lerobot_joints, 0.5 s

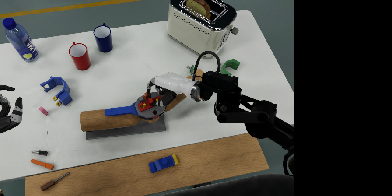R joints 49 -25 39 85 -86 22 -16, 448 -43 165, -23 84 -50, 95 30 6, 16, tips -58 127 175, -66 169 193, -64 126 142, -82 132 131, -102 138 120. L joints -7 67 -55 -111 28 36 -33, 419 281 363, 41 -87 26, 80 49 36, 20, tips 20 126 183, 22 184 193, 28 136 142, 50 141 136, 71 145 129. Camera 98 30 867, 46 -8 -89, -17 -99 0
{"right_j1.pos": 48.9, "right_j2.pos": -24.6, "right_j3.pos": 38.5, "right_j4.pos": 85.4, "right_j5.pos": -85.8, "right_j6.pos": 21.8, "right_j7.pos": -15.8, "right_grip.pos": 18, "right_thumb_x.pos": -58.4, "right_thumb_y.pos": 126.8, "right_thumb_z.pos": 174.6, "right_index_x.pos": -65.5, "right_index_y.pos": 168.8, "right_index_z.pos": 193.2, "right_middle_x.pos": -63.5, "right_middle_y.pos": 126.5, "right_middle_z.pos": 142.2, "right_ring_x.pos": -82.5, "right_ring_y.pos": 131.8, "right_ring_z.pos": 130.6, "right_little_x.pos": -101.6, "right_little_y.pos": 137.5, "right_little_z.pos": 119.9, "left_j1.pos": -6.8, "left_j2.pos": 66.6, "left_j3.pos": -55.5, "left_j4.pos": -111.4, "left_j5.pos": 27.7, "left_j6.pos": 35.7, "left_j7.pos": -32.8, "left_grip.pos": 22, "left_thumb_x.pos": 19.7, "left_thumb_y.pos": 126.3, "left_thumb_z.pos": 183.0, "left_index_x.pos": 21.5, "left_index_y.pos": 184.0, "left_index_z.pos": 193.0, "left_middle_x.pos": 28.3, "left_middle_y.pos": 135.8, "left_middle_z.pos": 142.4, "left_ring_x.pos": 49.6, "left_ring_y.pos": 140.7, "left_ring_z.pos": 135.6, "left_little_x.pos": 70.7, "left_little_y.pos": 144.9, "left_little_z.pos": 128.9}

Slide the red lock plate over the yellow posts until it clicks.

{"right_j1.pos": 49.1, "right_j2.pos": -23.0, "right_j3.pos": 38.1, "right_j4.pos": 86.0, "right_j5.pos": -85.8, "right_j6.pos": 21.5, "right_j7.pos": -17.9, "right_grip.pos": 0, "right_thumb_x.pos": -58.4, "right_thumb_y.pos": 126.8, "right_thumb_z.pos": 174.6, "right_index_x.pos": -65.5, "right_index_y.pos": 168.7, "right_index_z.pos": 193.2, "right_middle_x.pos": -63.5, "right_middle_y.pos": 126.5, "right_middle_z.pos": 142.2, "right_ring_x.pos": -82.5, "right_ring_y.pos": 131.8, "right_ring_z.pos": 130.6, "right_little_x.pos": -101.6, "right_little_y.pos": 137.5, "right_little_z.pos": 119.9, "left_j1.pos": -6.8, "left_j2.pos": 66.6, "left_j3.pos": -55.5, "left_j4.pos": -111.4, "left_j5.pos": 27.7, "left_j6.pos": 35.7, "left_j7.pos": -32.8, "left_grip.pos": 27, "left_thumb_x.pos": 19.7, "left_thumb_y.pos": 126.3, "left_thumb_z.pos": 183.0, "left_index_x.pos": 21.5, "left_index_y.pos": 183.7, "left_index_z.pos": 193.0, "left_middle_x.pos": 28.2, "left_middle_y.pos": 135.8, "left_middle_z.pos": 142.3, "left_ring_x.pos": 49.6, "left_ring_y.pos": 140.7, "left_ring_z.pos": 135.5, "left_little_x.pos": 70.7, "left_little_y.pos": 144.9, "left_little_z.pos": 128.9}
